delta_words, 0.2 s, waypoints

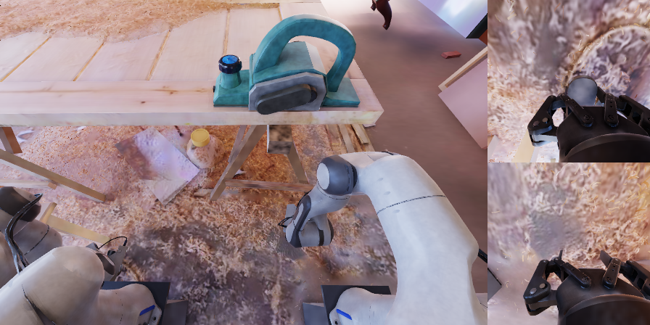R 292 1097 283, 0 100 -1, 28 1 96, 87. L -648 1090 87, -9 100 -4, -7 -4 -100, 67. Camera 1151, -1 84 55, 100 1 0

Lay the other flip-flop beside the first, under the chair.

R open 1 L left 12 down 12 away 11 tipaway 3 tipleft 2 close 40
